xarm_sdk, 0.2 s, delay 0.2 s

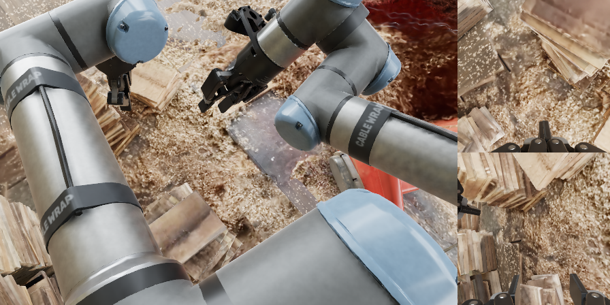R 535 285 198, -18 64 -75, 26 -70 -66, 53. L 556 461 193, -21 13 -97, 97 -5 -22, 0. Camera 194 281 811, 37 -3 -93, -9 -100 0
right.set_servo_cartesian([534.9, 284.8, 197.9, -138.3, -2.6, 18.2])
right.set_gripper_position(511)
left.set_servo_cartesian([556.3, 460.9, 192.7, -167.2, -6.5, 85.6])
left.set_gripper_position(0)

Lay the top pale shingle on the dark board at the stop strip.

right.set_servo_cartesian([555.2, 295.0, 193.7, -138.3, -2.6, 13.3])
right.set_gripper_position(505)
left.set_servo_cartesian([591.0, 467.5, 189.8, -166.7, -5.7, 80.7])
